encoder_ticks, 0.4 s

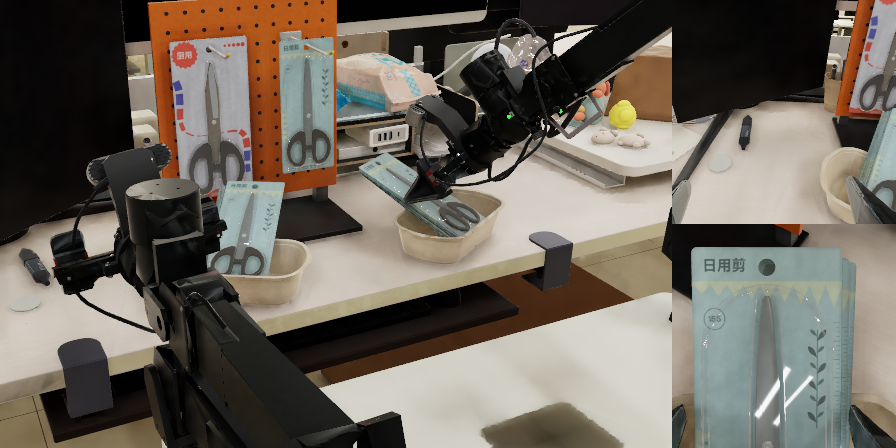R joints 20 84 44 -3 -6 -7, 364 -152 78, 63 35 -70, 48 -87 0, 88. L joints 2 2 1 -2 1 -5, 246 304 155, 100 -1 -7, 0 -100 9, 89. Camera -582 487 517, 81 -42 -40, -46 -89 0
2273,3009,2545,2015,1977,1971,88,2067,2066,2063,2025,2060,1990,89

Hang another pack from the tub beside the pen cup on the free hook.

2273,3009,2544,2017,1977,1971,68,2067,2066,2063,2025,2060,1990,89
